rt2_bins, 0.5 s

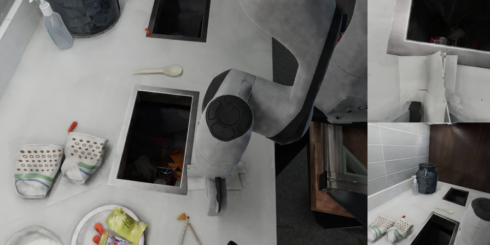R 288 286 12, 2 0 -100, 20 -98 0, 13. Camera 312 501 667, 8 -46 -88, -98 -18 0

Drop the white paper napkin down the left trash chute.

0 139 124 168 128 129 141 234
